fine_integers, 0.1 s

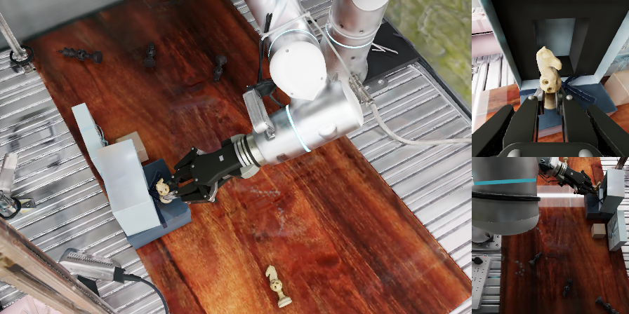R 573 164 119, 86 -19 -47, -22 -98 0, 14. Camera 637 550 1007, -23 -39 -89, -88 47 2
57331,16351,11864,25869,-2861,15438,1448

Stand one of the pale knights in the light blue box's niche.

58351,15466,12018,25598,-3027,15581,398
